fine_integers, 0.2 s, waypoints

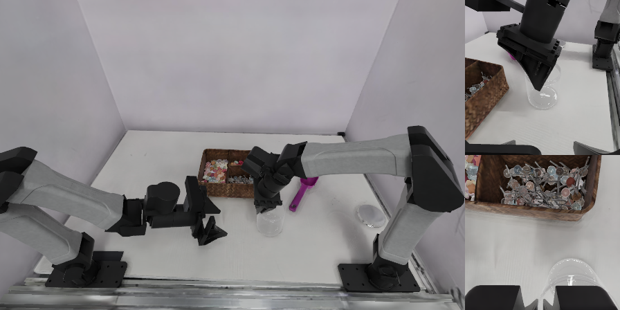R 159 -81 87, 35 19 -92, 9 -98 -17, 5. L 112 38 98, 28 -90 -33, -96 -29 -1, 73. Camera -250 2 678, 75 0 -66, 1 -100 1
15940,-8062,8707,-29120,-844,-5363,476,11171,3801,9839,17029,-12658,12135,7345

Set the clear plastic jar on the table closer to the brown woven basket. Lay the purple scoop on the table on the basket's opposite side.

15924,-8022,8787,-29095,-837,-5351,2640,11197,3799,9871,17105,-12655,12156,7400
